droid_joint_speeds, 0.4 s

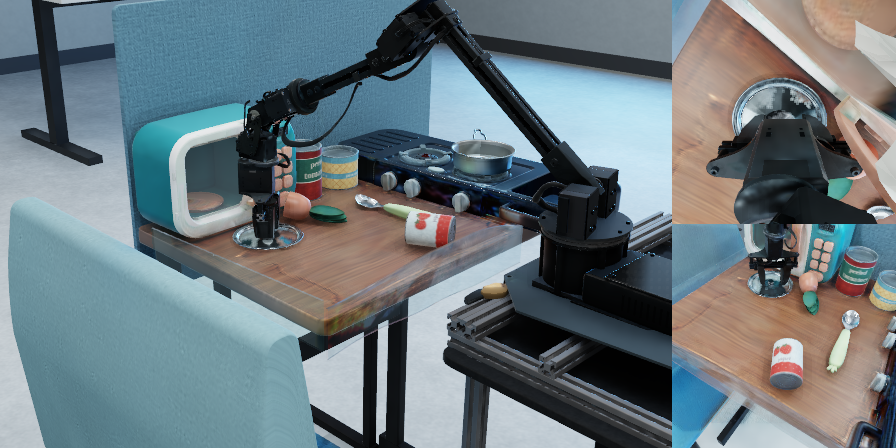R joints 15 46 -21 2 62 -29, 425 121 16, 1 0 -100, 70 -71 0, 36. Camera -482 771 464, 71 -60 -37, -65 -76 0

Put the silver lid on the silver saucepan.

[0.02, -0.07, 0.02, 0.00, 0.05, 0.01, 1.00]
